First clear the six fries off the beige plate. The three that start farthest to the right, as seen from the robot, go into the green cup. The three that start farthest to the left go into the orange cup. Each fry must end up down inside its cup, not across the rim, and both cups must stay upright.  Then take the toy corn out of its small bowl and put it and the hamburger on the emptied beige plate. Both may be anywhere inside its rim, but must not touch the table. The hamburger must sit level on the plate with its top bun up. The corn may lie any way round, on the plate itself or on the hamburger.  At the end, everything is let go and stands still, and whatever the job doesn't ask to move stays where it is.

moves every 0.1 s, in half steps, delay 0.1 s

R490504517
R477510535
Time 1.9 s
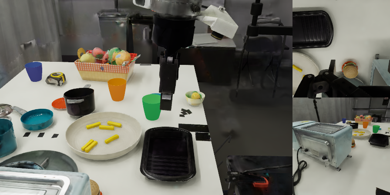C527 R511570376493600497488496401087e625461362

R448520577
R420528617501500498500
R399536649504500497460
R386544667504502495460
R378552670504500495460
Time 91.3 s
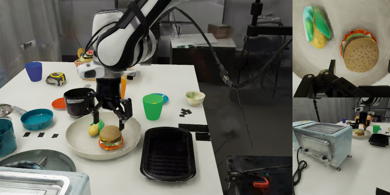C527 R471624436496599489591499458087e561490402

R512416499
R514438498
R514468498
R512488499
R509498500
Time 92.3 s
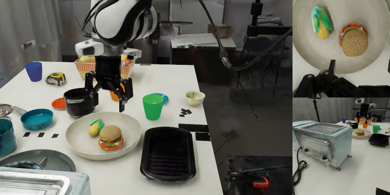C527 R472610436496599489591499458087e566483397

hold
hold
hold
hold
hold
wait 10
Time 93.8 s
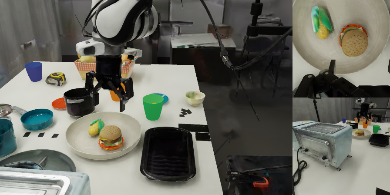C527 R472610436496599489591499459087e566482397

hold
hold
hold
hold
hold
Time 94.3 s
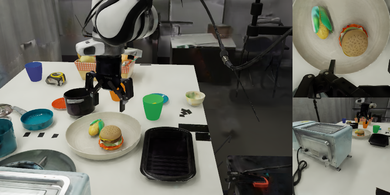C527 R472610436496599489591499459087e566482397

done
